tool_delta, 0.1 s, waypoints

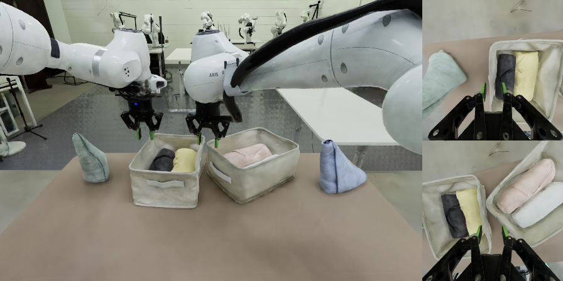R -12 380 685, -1 99 17, 97 5 -22, 54. L -233 384 739, -3 99 15, 100 4 -4, 40. Camera 556, 0 48 88, 100 0 0

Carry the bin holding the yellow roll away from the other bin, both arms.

R490488500499500491499 L501493499500500500501
